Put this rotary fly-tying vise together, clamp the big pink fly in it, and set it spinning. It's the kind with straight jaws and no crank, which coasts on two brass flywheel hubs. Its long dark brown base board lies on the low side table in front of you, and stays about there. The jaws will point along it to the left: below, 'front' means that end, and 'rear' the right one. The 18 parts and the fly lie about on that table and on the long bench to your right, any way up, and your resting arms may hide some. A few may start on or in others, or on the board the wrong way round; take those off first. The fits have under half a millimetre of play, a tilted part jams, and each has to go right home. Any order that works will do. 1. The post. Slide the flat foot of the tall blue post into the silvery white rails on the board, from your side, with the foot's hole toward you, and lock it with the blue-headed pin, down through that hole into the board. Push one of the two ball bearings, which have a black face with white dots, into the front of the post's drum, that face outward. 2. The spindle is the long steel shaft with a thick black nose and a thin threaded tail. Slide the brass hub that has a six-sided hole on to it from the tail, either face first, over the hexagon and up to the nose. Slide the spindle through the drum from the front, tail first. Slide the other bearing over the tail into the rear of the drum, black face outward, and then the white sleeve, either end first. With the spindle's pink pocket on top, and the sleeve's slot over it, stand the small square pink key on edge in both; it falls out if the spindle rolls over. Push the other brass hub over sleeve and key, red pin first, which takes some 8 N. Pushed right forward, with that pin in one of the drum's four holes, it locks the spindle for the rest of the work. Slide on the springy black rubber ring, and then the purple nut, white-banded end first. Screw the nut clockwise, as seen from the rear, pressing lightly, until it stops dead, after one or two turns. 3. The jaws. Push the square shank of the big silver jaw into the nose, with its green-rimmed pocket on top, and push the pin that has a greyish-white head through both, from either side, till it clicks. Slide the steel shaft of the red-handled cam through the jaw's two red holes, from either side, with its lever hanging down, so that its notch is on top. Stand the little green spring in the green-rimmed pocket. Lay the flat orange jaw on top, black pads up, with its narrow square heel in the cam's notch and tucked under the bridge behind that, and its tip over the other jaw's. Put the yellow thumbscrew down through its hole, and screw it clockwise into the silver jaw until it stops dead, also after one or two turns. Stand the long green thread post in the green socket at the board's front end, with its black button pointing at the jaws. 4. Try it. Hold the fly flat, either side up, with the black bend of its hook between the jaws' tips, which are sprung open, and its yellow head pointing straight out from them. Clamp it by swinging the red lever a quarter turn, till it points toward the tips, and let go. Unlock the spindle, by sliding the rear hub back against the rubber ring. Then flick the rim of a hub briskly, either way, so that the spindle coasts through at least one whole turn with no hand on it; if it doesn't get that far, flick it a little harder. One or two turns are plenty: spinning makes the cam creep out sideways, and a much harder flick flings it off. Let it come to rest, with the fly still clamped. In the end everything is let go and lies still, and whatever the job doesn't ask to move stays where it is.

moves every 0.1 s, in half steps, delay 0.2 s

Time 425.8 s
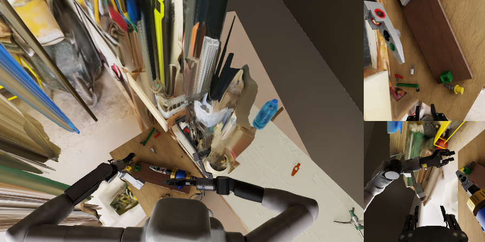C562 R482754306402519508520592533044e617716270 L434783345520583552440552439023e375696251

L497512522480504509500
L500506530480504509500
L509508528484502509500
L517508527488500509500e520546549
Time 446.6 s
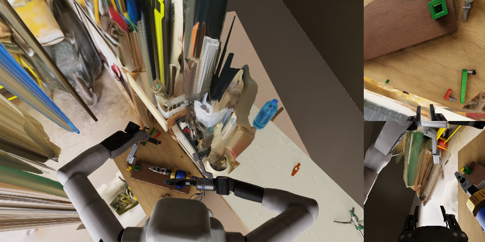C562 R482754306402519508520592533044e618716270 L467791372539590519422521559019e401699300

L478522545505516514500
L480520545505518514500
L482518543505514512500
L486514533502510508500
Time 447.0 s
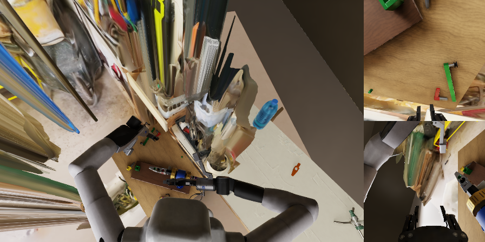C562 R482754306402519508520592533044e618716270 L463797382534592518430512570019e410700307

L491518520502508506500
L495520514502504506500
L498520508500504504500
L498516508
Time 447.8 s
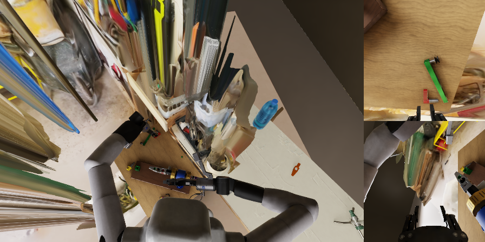C562 R482754306402519508520592533044e618716270 L461802390530594517436506576019e422703312

L496508502
L496502500
hold
hold
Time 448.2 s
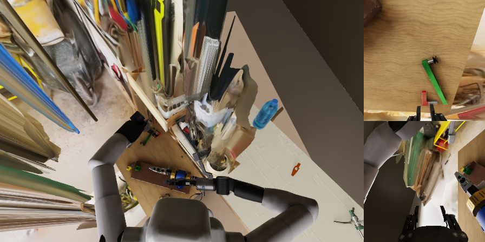C562 R482754306402519508520592533044e618716270 L462804390529594517436506577019e424705313

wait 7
L500514500500502500500
L502524500498502500500
L506530496
L508524496498502500500
L506520498
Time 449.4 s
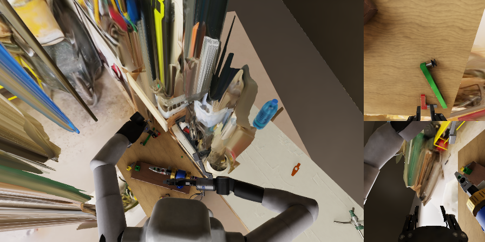C562 R482754306402519508520592533044e618716270 L461807390529594517437506577019e426707313

L506516502
L506514500
L506514500
L508516500
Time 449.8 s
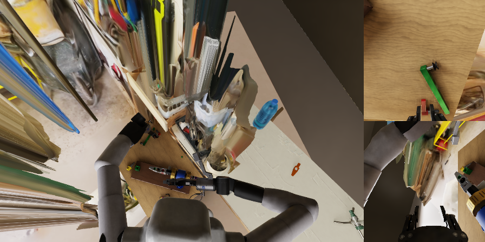C562 R482754306402519508520592533044e618716270 L462810391529594516437506577019e429710313

L508512500
L506506498
L504504498
L504504498
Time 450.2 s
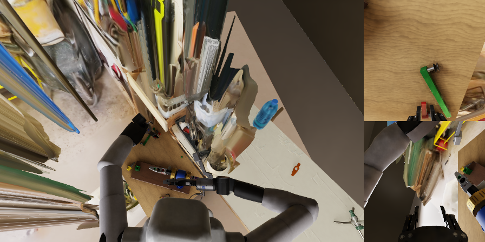C562 R482754306402519508520592533044e618716270 L462812391529594516437506577019e431711313

L504504498
L504504498
L504504498
L504504498
L504504498
L504504496
L504504496
L504504496
L504504496
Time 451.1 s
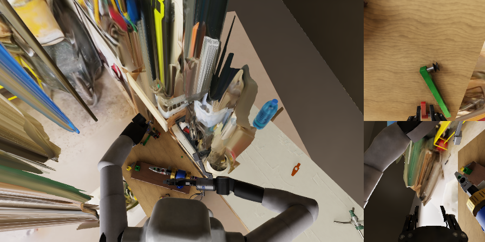C562 R482754306402519508520592533044e618716270 L462812391529594516437506577019e431711313

L504502496
L504500496
L504498496
L504502498498500500495
L502504500498500500495
L502504500500500500494
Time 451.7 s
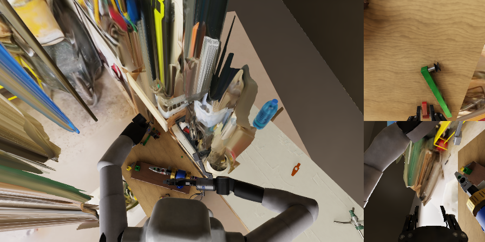C562 R482754306402519508520592533044e618716270 L463812391529594516437506578018e431711313

L504504500
L504502498500500500487
L504502498500500500488
L504502500500500500492
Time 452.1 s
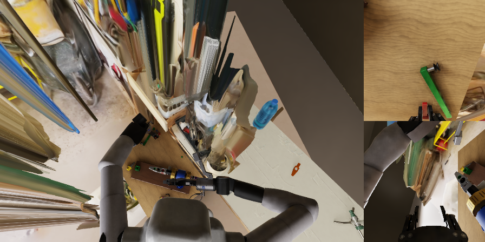C562 R482754306402519508520592533044e618716270 L462812391528595516437506578011e432712313

L502500500500500498492
L502500498500500498492
L502502498
hold
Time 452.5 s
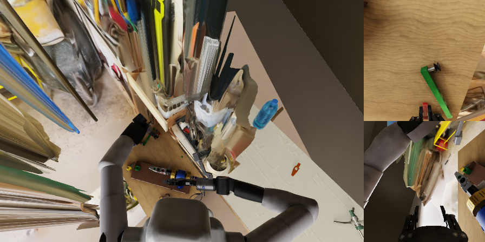C562 R482754306402519508520592533044e618716270 L463812391528595516437506578009e431712313

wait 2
L498484494
L491466488
L492464466500492500492
L497472444500484500492
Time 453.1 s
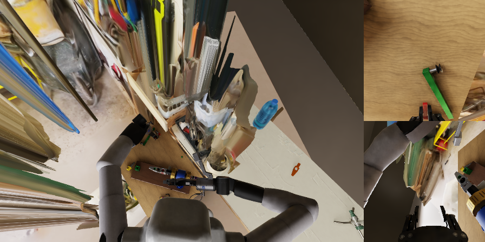C562 R482754306402519508520592533044e618716270 L462811389528595515437506578009e428710313

L506484452500490498492
L506488452500492496492
L505490446500488498492
L501492446500488498492
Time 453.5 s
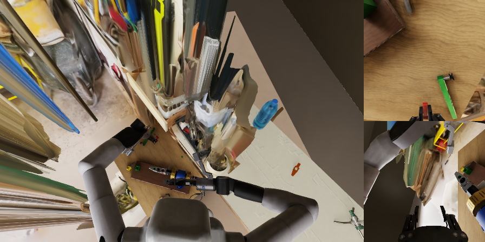C562 R482754306402519508520592533044e618716270 L461808380526595518431506572009e414704309

L506494456500490498492
L504500460500492498492
L504502466500494498492
L503502474500494500492
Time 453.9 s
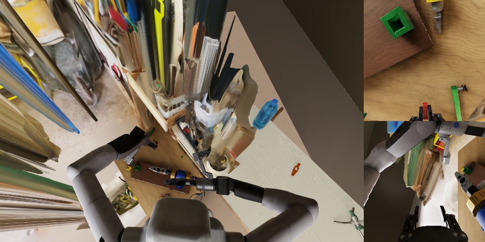C562 R482754306402519508520592533044e618716270 L461807371525595520425506566009e405703303

L503500480
L501500488
L500504496
L500510500
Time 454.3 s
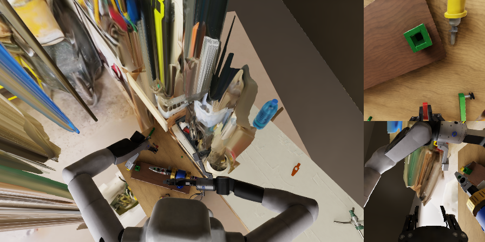C562 R482754306402519508520592533044e618716270 L461808366524595521423506564009e402704301

L500514500
L500514500500498500492
L502512500
L502506502
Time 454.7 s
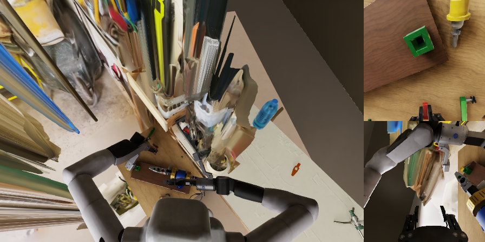C562 R482754306402519508520592533044e618716270 L461810365525595521423506563009e402705300

hold
hold
hold
hold
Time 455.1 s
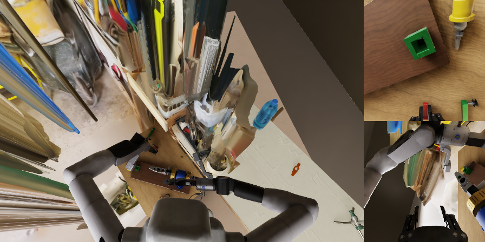C562 R482754306402519508520592533044e618716270 L461811365524595521423506563009e402706301

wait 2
L502504500
L502508500
L500510498
L498508498
L498506498500500500514
L500504500500500500509
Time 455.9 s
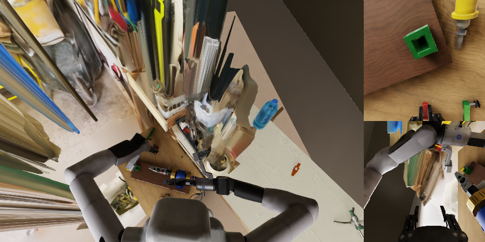C562 R482754306402519508520592533044e618716270 L462812365525595521422506563009e403706301

L498502500500500500506
L496504498
L496504498
L496504498
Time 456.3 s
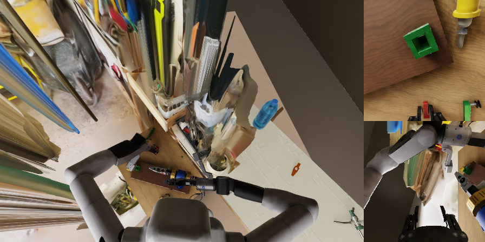C562 R482754306402519508520592533044e618716270 L462812366525594521422507563016e403706301

L496504498
L496504498
L496504498
L496504498
L496504498
L496504498
L496504498
L496504498
L496504498
L496504498
L496504498
L496504498
L496504498
L496504498
L496504498
L490474493498496502500
L485444487498492502500
L494426496500478498540
L504426502500468498540
L508434502498466498528
L508436502498466498508
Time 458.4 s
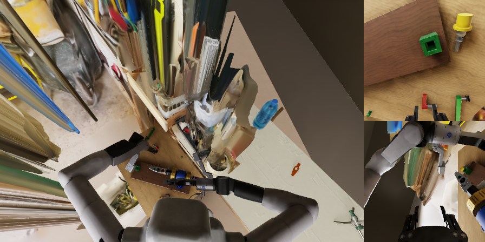C562 R482754306402519508520592533044e618716270 L460803364521595522415507553039e399703298

L506440504498466498500
L508444504500466498500
L506450504500466500500
L506458502498466500500
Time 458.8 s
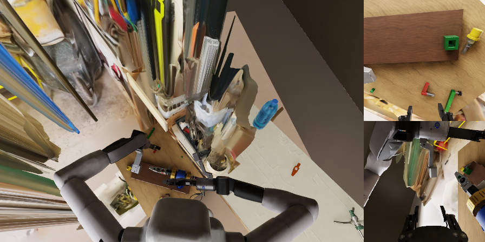C562 R482754306402519508520592533044e618716270 L460792363515596524404508528056e396701296

L506464504498466498500
L510470503500466498500
L510478501500466500500
L512484499498468500500
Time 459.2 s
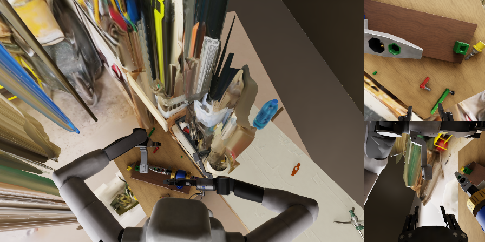C562 R482754306402519508520592533044e618716270 L460785364508596526400508501056e397699296

L512492499498468498500
L510496499498466498500
L510508497496466498500
L512514497496466500500
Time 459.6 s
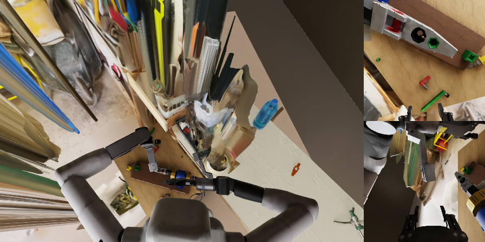C562 R482754306402519508520592533044e618716270 L461784364502597526403508475056e399699298

L508522498496466500500e523492521
L510526497498466498500e525488521
L502532502498466502500
L504536502498466500500
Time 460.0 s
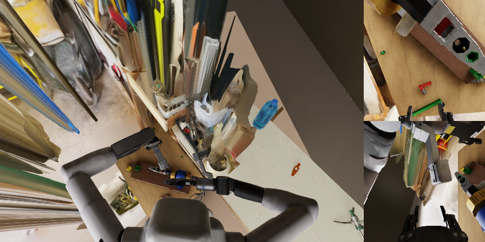C562 R482754306402519508520592533044e618716270 L463788363496597522413508451056e402700301

L506542498496466500500
L506540496496470500500e527506519
L508526498498480498500e523494515
L500518504500490500500
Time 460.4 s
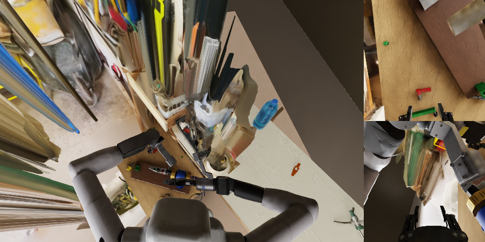C562 R482754306402519508520592533044e618716270 L463795363490598519429506430056e407702305

L498516506500494500500
L502518502500496500500
L502516500500496500500
L502514502500496500500e512490509
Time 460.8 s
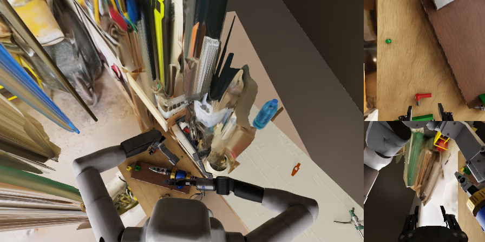C562 R482754306402519508520592533044e618716270 L463800363489598517435506424056e410702307

L502514502e512486509
L498510506500498500500
L500506504
hold
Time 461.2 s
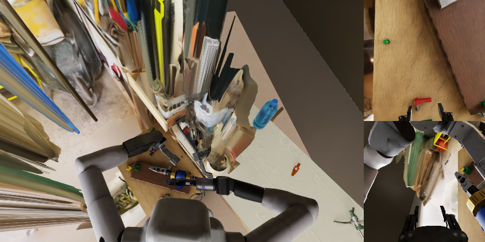C562 R482754306402519508520592533044e618716270 L463803363488598516437505423056e412702308

L504500500
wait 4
L502512508496498506500
L503522512491496512500
L504526510491496514500
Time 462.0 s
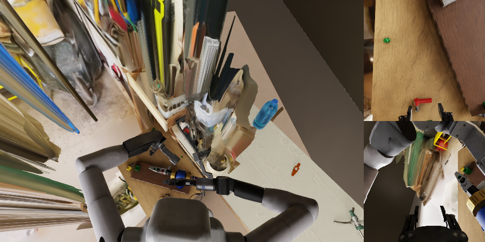C562 R482754306402519508520592533044e618716270 L463804364488598516438505422056e414702308

L500516506494498508500
L498514502e522492509
L494514502e518488509
L494508506
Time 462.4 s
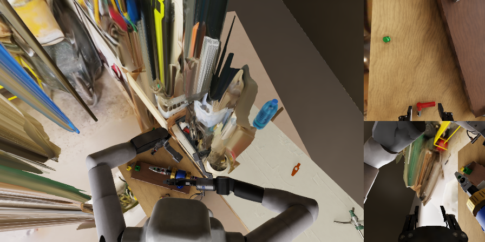C562 R482754306402519508520592533044e618716270 L464808365481598510439497421056e421704312

L496508506
L496510504
L496514500
L496516500
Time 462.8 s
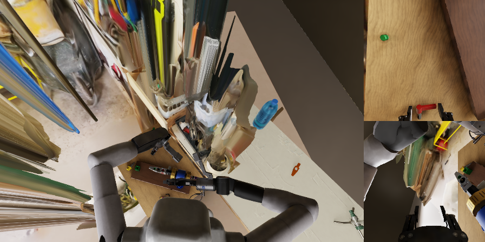C562 R482754306402519508520592533044e618716270 L463810366481598510439497421056e423703313

L498510500e512496503
L496506498e510494503
L500500500
L500500500500500500500
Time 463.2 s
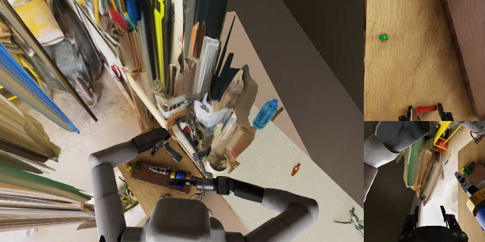C562 R482754306402519508520592533044e618716270 L463811366481598510439497421056e424704313

hold
hold
hold
hold
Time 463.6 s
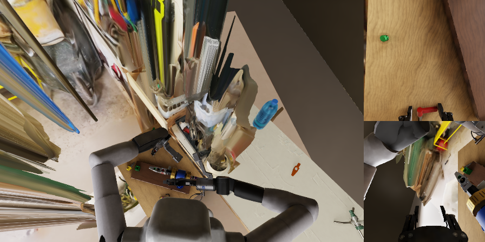C562 R482754306402519508520592533044e618716270 L463812366482598510439497421056e424702313

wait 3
L494500498500502502500
L488498497500502504500
L490500497
L492502498
L494504500
L494506500e510494503
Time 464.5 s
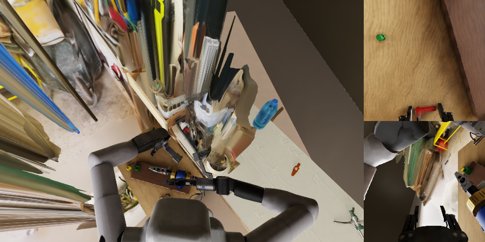C562 R482754306402519508520592533044e618716270 L463811366481598510439496421056e424702313

L494506500e510494503
L494504500
L494504500
L494506500
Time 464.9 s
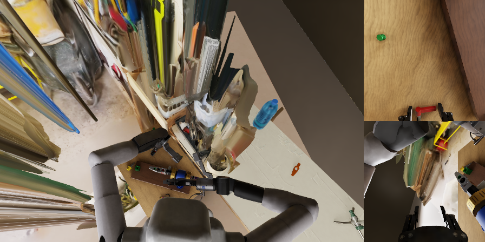C562 R482754306402519508520592533044e618716270 L463811366481598510439496421056e424701313

L494506500
L494504500
L494504500
L494506500
L494506500
L494504500
L494504500
L494506500
L494506500
L494506500502500500500
L496506498506500498500
L496506498506500498500
L496504498
L496504498
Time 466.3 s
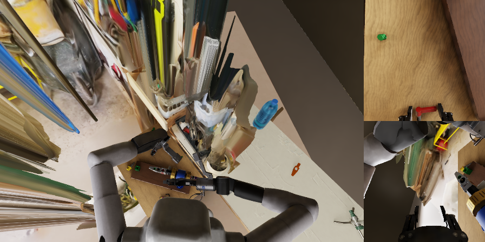C562 R482754306402519508520592533044e618716270 L463812366483598512439499421055e424701313

L496504498
L496504498
L496504498
L496504498
L496504498
L496504498
L496504498
L496504498
L496504498
L496504498
L496504498
L496504498
L496502498500500502492
L496502498500500502492
L496502498500502502460
L496502498500502502460
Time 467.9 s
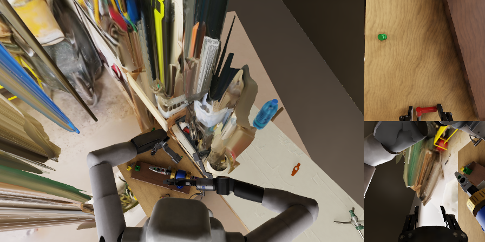C562 R482754306402519508520592533044e618716270 L463812366483598513439500421052e423701313

L496502496498500500460
L496502496498500500460
L496502496498500502460
L498502496
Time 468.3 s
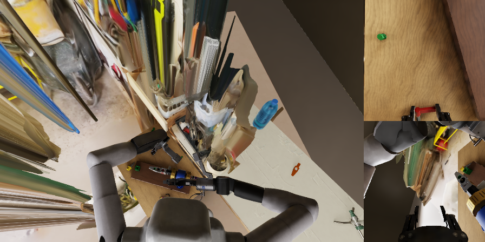C562 R482754306402519508520592533044e618716270 L463812366483598514438500421045e423701313

L498502498
L498502498
L498502498
L498502498
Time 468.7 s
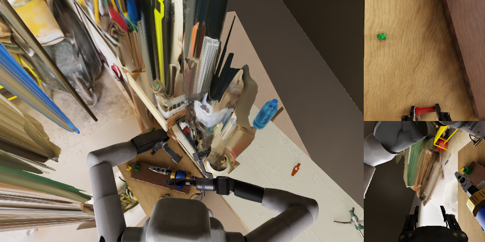C562 R482754306402519508520592533044e618716270 L463812366483598513439500421045e423701313

L498502498
L498502498
L498502498
L498502498
L498502498
L498502498
L498502498
L498502498
L498502498
L498502498
L498490498
L498478498
L500468500
L500464506
L502476506
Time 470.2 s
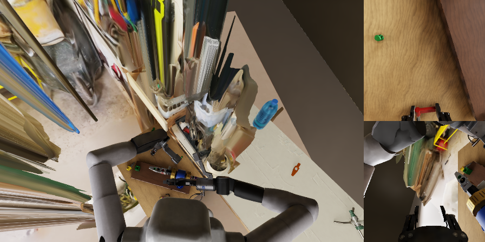C562 R482754306402519508520592533044e618716270 L462810365482598512438498421045e423700313

L504486506
L504494504
L502494506
L502494506
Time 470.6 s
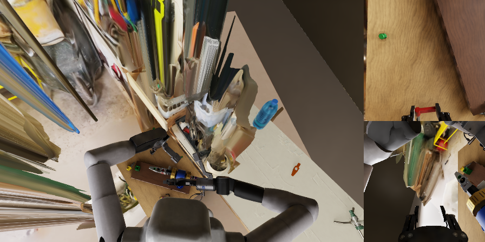C562 R482754306402519508520592533044e618716270 L462807365482598512438498421045e422698312

L502494506
L502494506
L502494506
L502494504
L502496502
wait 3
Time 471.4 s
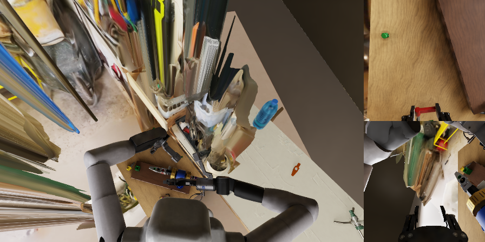C562 R482754306402519508520592533044e618716270 L462806366482598513439499421045e420696311

L505460480505506486490
L508420462509514472490
L504398456510516465490
L506398454512518465490
L508402454512518467490
L508406454512516467490
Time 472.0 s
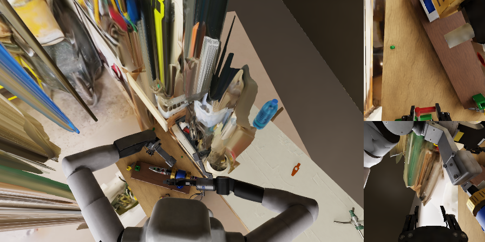C562 R482754306402519508520592533044e618716270 L464792358502598518433515427045e404690302

L508414456512516465490
L506422454510516465490
L504434454510516467490
L506440456512516467490
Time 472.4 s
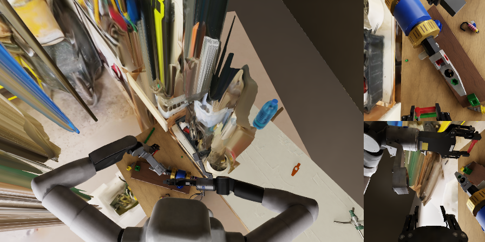C562 R482754306402519508520592533044e618716270 L466774348528593524431537438045e387687284

L506452454510514467490
L506462454510514467490
L504474452510516465490
L503484450508516468490
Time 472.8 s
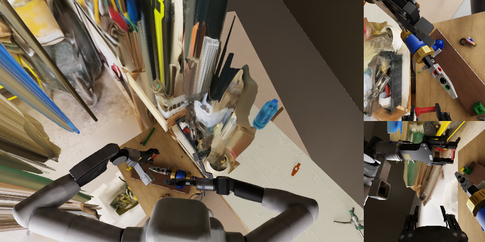C562 R482754306402519508520592533044e618716270 L468762338552581526435558450045e378690265

L501498448506514468490
L505504448506514468490
L501518448506514468490
L501526450506516468490
